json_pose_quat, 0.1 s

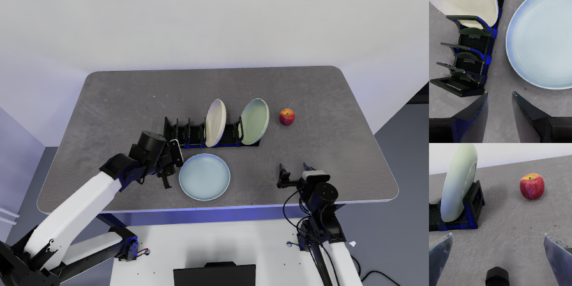R 234 -274 113, 96 12 -24, 8 -98 -18, 88. L 248 150 177, 56 -28 -78, -83 -24 -50, 23. Camera -129 32 839, 54 -4 -84, -5 -100 1
{"right": {"position": [0.234, -0.274, 0.113], "rotation": [0.095, -0.787, 0.024, -0.609], "gripper": 0.088}, "left": {"position": [0.248, 0.150, 0.177], "rotation": [0.079, -0.721, 0.610, -0.320], "gripper": 0.023}}

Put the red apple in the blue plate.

{"left": {"position": [0.247, 0.151, 0.176], "rotation": [0.079, -0.722, 0.610, -0.316], "gripper": 0.024}}
